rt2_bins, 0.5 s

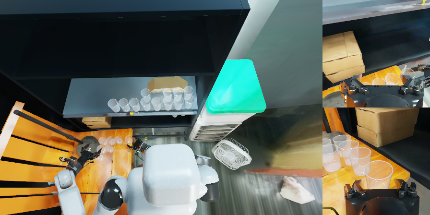R 378 248 34, 51 70 -50, 81 -59 -1, 74. L 297 440 250, 74 -33 -58, -39 -92 1, 88. Camera -3 -12 1447, 43 -1 -90, -6 -100 -1

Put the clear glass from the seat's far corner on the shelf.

0 128 129 129 128 127 128 132 128 128 128 128 128 128 0
